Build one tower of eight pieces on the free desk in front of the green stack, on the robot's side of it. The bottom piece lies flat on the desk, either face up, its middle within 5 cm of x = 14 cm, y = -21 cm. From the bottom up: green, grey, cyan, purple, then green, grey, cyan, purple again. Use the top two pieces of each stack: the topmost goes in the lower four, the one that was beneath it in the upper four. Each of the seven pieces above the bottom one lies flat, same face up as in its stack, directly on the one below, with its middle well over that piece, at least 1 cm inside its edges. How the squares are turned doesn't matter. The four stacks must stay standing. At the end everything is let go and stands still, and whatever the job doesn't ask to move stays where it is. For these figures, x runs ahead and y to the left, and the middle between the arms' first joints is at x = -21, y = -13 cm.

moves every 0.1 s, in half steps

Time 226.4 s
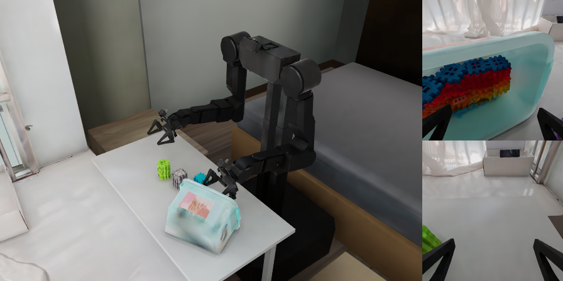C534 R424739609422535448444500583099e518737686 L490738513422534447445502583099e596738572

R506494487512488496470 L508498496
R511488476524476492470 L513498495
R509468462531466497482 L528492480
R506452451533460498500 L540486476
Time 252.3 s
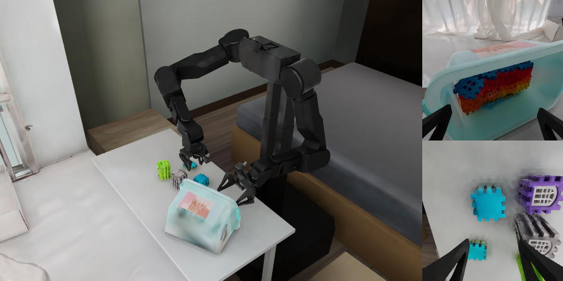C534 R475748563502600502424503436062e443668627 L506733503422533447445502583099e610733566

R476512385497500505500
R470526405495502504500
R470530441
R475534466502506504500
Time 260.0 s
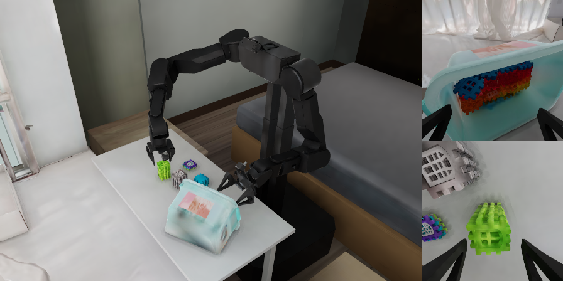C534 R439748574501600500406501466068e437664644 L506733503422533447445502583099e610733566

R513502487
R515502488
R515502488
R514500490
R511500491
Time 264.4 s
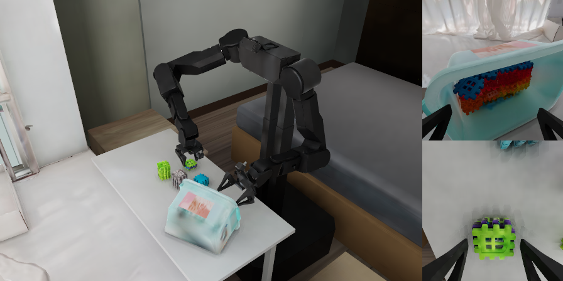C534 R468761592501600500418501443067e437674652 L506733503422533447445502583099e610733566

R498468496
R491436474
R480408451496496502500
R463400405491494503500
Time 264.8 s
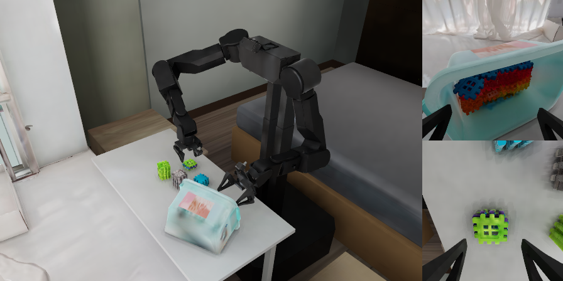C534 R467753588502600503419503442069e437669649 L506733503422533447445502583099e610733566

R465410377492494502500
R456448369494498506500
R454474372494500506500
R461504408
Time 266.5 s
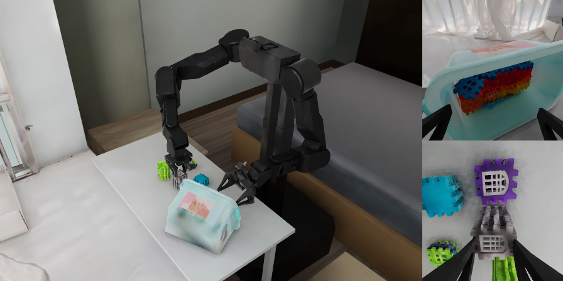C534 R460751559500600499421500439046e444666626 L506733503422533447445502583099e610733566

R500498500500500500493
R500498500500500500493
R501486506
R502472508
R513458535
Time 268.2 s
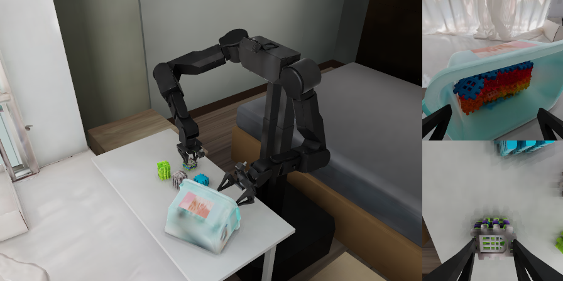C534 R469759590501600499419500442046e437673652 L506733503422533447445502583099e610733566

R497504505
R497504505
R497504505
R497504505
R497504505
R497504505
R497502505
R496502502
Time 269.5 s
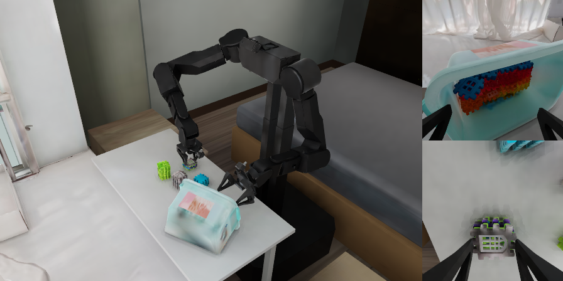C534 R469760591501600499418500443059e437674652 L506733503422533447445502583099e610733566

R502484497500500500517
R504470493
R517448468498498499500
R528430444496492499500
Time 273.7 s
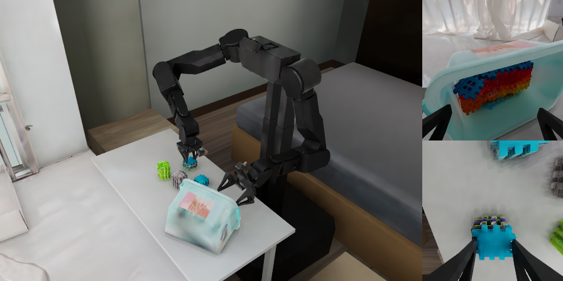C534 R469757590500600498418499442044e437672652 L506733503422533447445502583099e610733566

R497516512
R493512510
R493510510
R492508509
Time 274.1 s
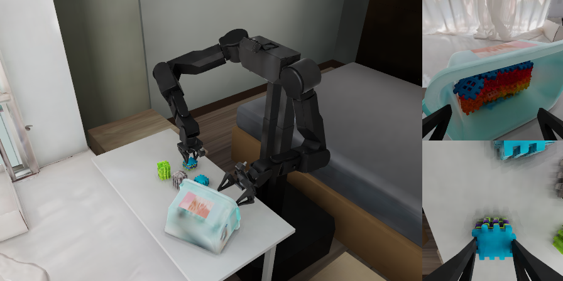C534 R470758590501600498419500442044e437673652 L506733503422533447445502583099e610733566

R493506510
R492506509
R493506510
R496506507
R498502503
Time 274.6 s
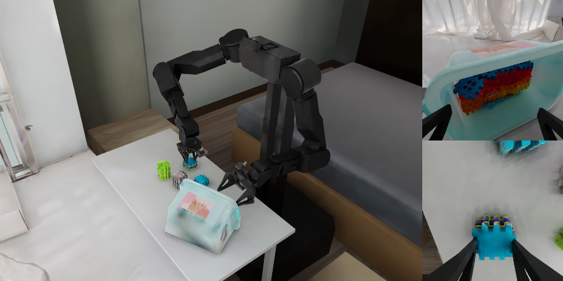C534 R469758591501600499418500442044e437673653 L506733503422533447445502583099e610733566

hold
hold
hold
R497500501500500500525
R500498500500500500525
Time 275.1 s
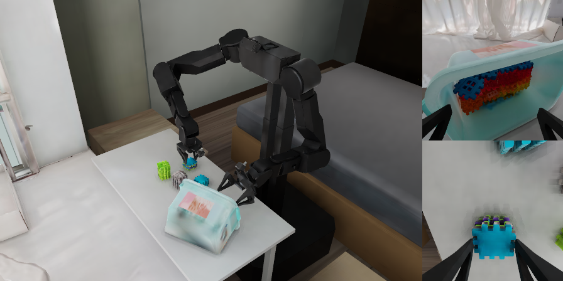C534 R469759591501600499418500443059e437673653 L506733503422533447445502583099e610733566

R499484497500502500517
R503468492
R507444464498498499500
R513424434496494499500
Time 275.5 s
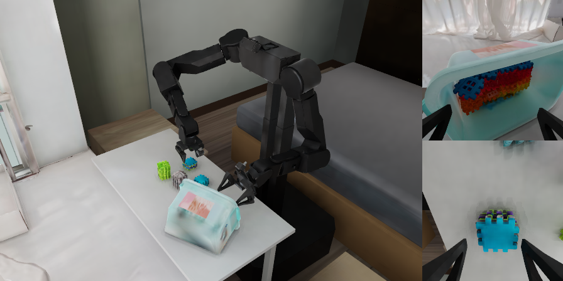C534 R469755591501600503417503444068e437672651 L506733503422533447445502583099e610733566

R512420382492490502500
R518434355492490502500
R505466346493494503500
R494486351496494502500
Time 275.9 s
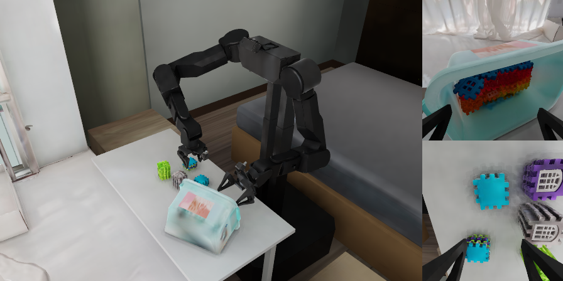C534 R474748567502600501422502437068e441668632 L506733503422533447445502583099e610733566

R480512368498498503500
R476526378
R475534416498502503500
R479540445
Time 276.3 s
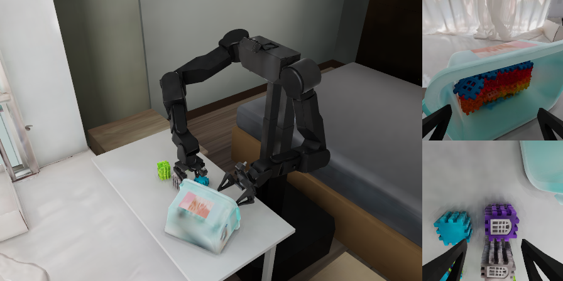C534 R471752547502600498424500435068e451669614 L506733503422533447445502583099e610733566

R490542479
R494536491
R504520491
R509512490
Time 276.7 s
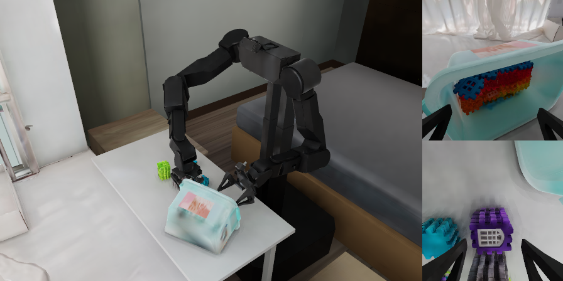C534 R468758545501600499422500437068e454671612 L506733503422533447445502583099e610733566

R513506492
R511502495
R511500495
R511500495
R511500495
R512498493
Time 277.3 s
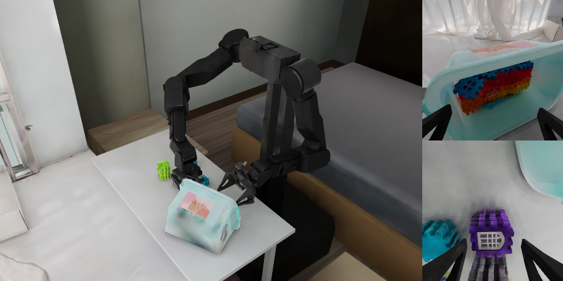C534 R468759545501600499423500437068e454672611 L506733503422533447445502583099e610733566

R511500495
R507500497
hold
hold
hold
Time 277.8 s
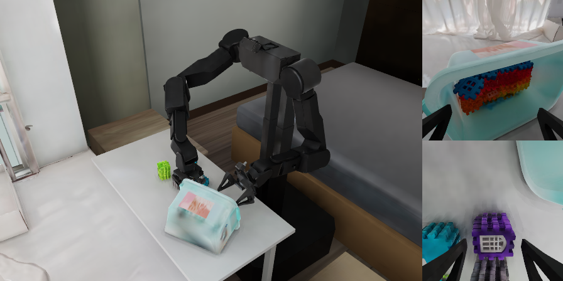C534 R469759545501600499423500436068e455672610 L506733503422533447445502583099e610733566

R500500500500500500470
R500500500500500500470
R500500500500500500482
R500500500500500500495
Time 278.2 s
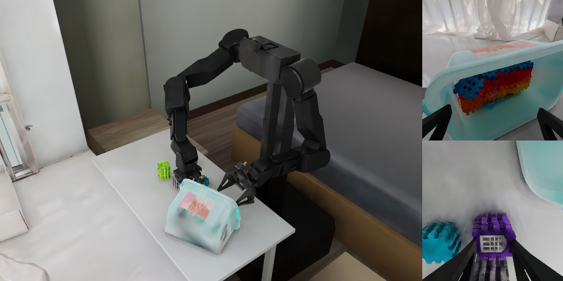C534 R469759545501600499423500436044e455672611 L506733503422533447445502583099e610733566

R500500500500500500495
R500500500500500500495
R503486499500500500505
R504472501
R514444505
R520422509
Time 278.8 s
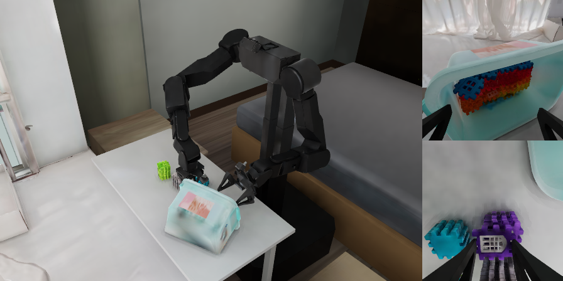C534 R472756547501600502423502437044e453671613 L506733503422533447445502583099e610733566

R514412541494502501500
R515418575493504500500
R510454610496500495500
R500478618498500496500
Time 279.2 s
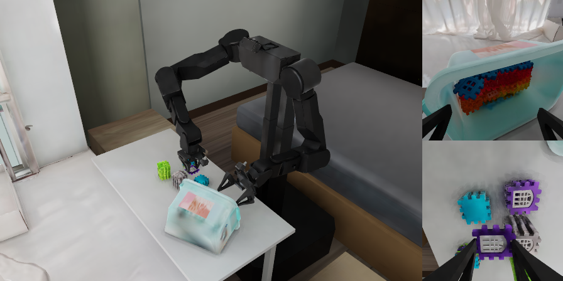C534 R472746563500600501419501441044e443667628 L506733503422533447445502583099e610733566

R490500614498502499500
R490514614497500498500
R497534604501500496500
R499540594502502497500
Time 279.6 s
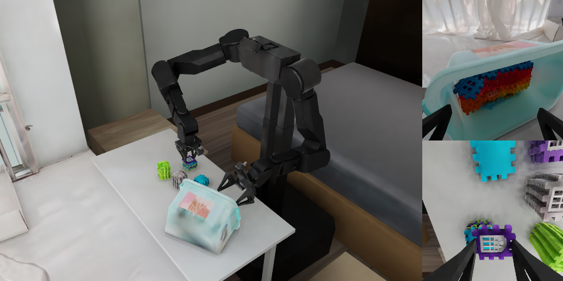C534 R468750583500600499418499443044e437668646 L506733503422533447445502583099e610733566

R502534562
R508526542
R505520525
R502518518
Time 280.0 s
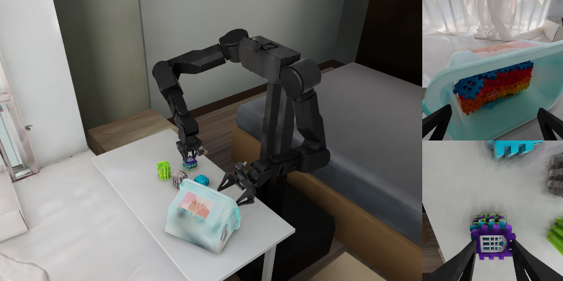C534 R469756589500600499418500443044e437671652 L506733503422533447445502583099e610733566

R502514511
R500512510
R497506508
R494502506
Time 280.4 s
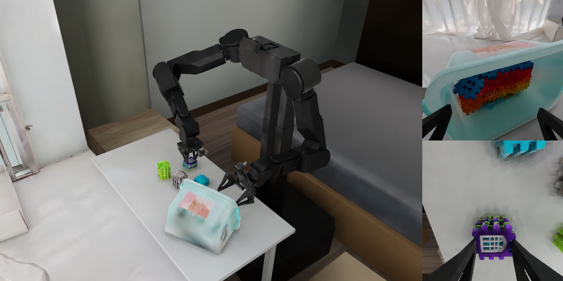C534 R470757590501600499418500442044e437672652 L506733503422533447445502583099e610733566

R495500504
R494500506
R494500506
R494500506
R495500504
R496500502
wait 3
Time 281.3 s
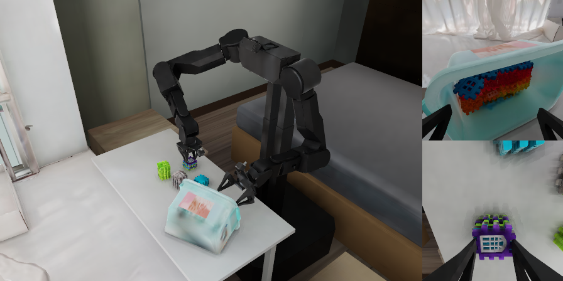C534 R469757591501600499418500443044e437672653 L506733503422533447445502583099e610733566

R500500500500500500526
R500498500500500500526
R500484500500500500517
R501470498
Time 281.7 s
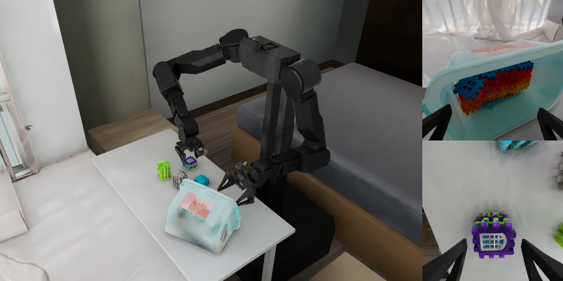C534 R469757592500600501418501443068e436672654 L506733503422533447445502583099e610733566

R500440500
R498414496
R486402500492498502500
R482406509493498500500
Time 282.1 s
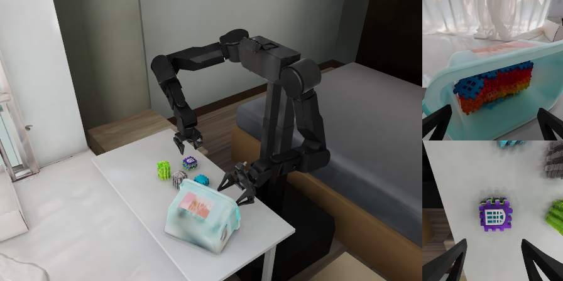C534 R467745595501600502417502444069e434665658 L506733503422533447445502583099e610733566

R483430518
R485446512494498501500
R497466501e497466505
R503476492496496502500e497472493
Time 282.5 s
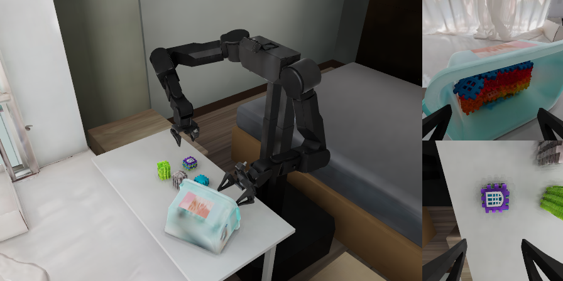C534 R464738598502600500417501445069e433659664 L506733503422533447445502583099e610733566

R501482491498496503500
R509490494
R509490494
R509490494
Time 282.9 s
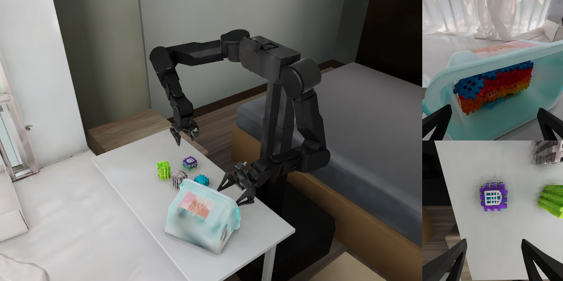C534 R464737598501600500417501444069e433658664 L506733503422533447445502583099e610733566

R504490493
R504494493
R503496495
hold
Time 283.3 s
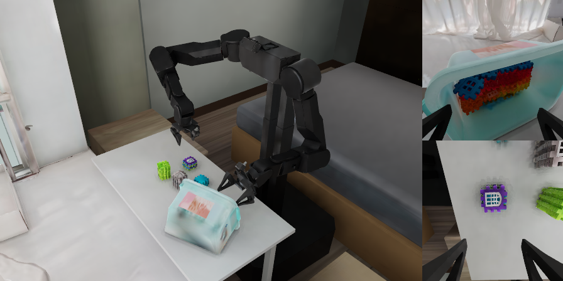C534 R464737597501600499418500443069e433657663 L506733503422533447445502583099e610733566

hold
hold
hold
hold
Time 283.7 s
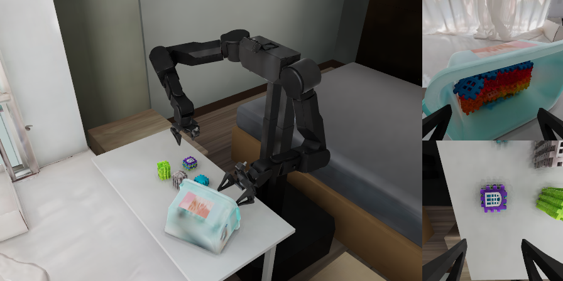C534 R464736597501600499418500443069e433657663 L506733503422533447445502583099e610733566

hold
hold
hold
hold
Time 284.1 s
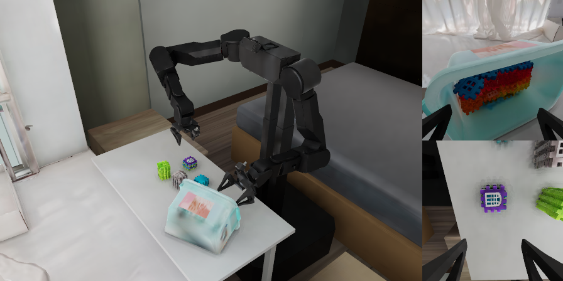C534 R464736597501600499418500443069e433657663 L506733503422533447445502583099e610733566

hold
hold
hold
hold
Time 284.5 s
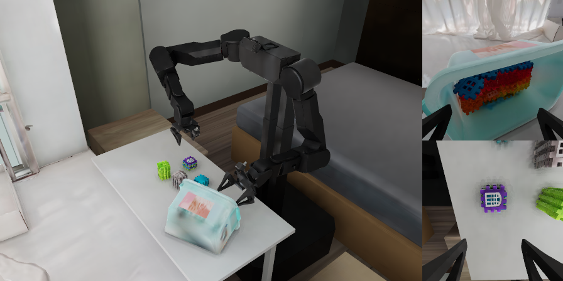C534 R464736597501600499418500443069e433657663 L506733503422533447445502583099e610733566

done
